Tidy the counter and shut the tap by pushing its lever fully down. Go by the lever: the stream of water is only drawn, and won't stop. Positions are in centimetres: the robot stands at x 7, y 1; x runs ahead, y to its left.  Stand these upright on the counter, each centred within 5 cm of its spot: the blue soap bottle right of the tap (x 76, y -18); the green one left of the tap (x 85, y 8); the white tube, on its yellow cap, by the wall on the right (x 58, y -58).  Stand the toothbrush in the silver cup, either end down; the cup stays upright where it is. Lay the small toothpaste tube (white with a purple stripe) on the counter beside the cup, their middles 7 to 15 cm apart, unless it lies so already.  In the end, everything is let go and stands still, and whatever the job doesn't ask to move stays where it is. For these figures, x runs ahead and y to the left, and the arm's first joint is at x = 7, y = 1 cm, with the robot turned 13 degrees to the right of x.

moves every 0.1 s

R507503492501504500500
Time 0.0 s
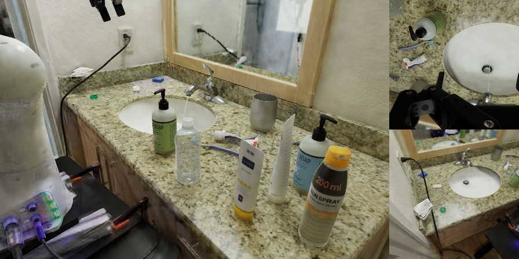C527 R444517443529596499435520573088e374462335

R514506485501508499500
R523510474502514498495
R530511466502517497495
R535511461503519496494
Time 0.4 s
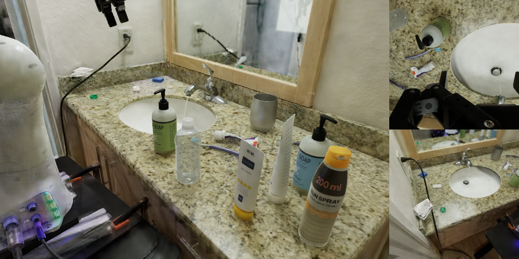C527 R448520438527596496444520580083e372462335

R536511459503520495500
R537511459504521495500
R536512459504521494500
R536512460504520494494
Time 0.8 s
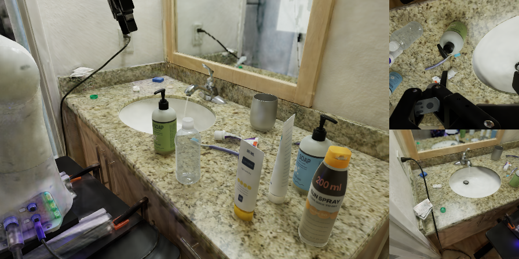C527 R458524427528596492462518590081e367465336

R536512460504520494494
R536512460503520494493
R536512459503520495500
R536512459503521495500
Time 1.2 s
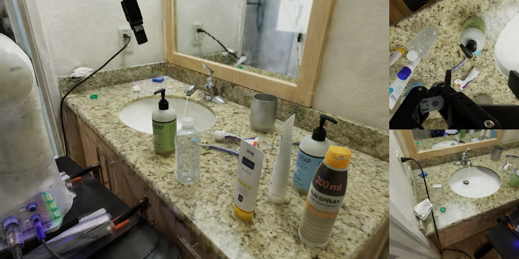C527 R467528417528595489480517597073e363466339

R535511459503521495500
R535511460503521495495
R535511460503520495495
R535512460502520495494
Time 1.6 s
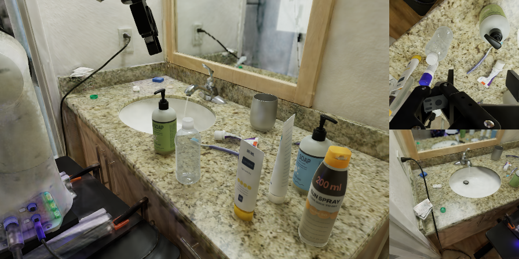C527 R477532406528595486501514599068e361466344

R535513460502520495500
R536514461502520496495
R536514461502520496500
R536514461502520496494
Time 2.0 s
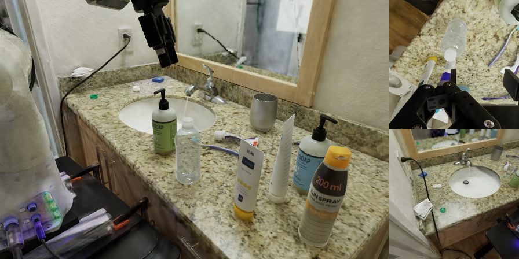C527 R486536395528594483521511597062e361464351

R537514461502521497500
R536515462502521497495
R537515462501521497500
R537514462501520497500
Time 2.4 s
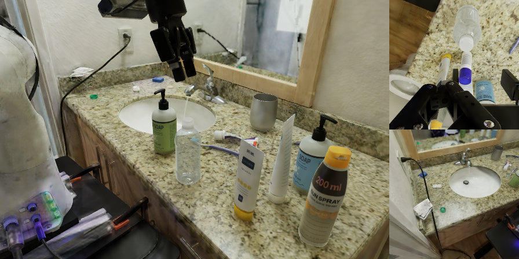C527 R495540385527594480540508591057e365460358

R537513461501520498500
R538512461502520498495
R539511461502520498495
R540510462502521498494
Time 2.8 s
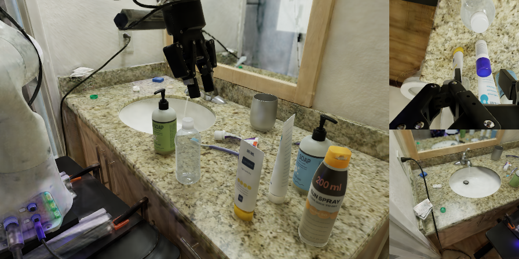C527 R503545374525594477557505582052e373455365

R541511462501521498500
R539510464501519498500
R537509467501517498500
R532508472501515498500
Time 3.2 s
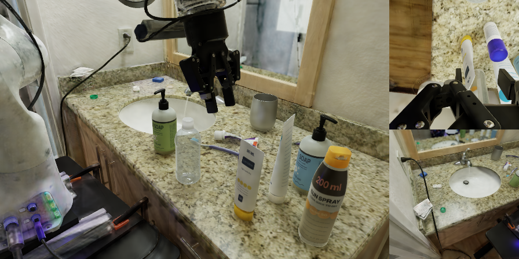C527 R512549365522594475571502570050e384451368

R524504480500510499500
R521502483500508499495
R519501485499507498495
R518500484499507498500
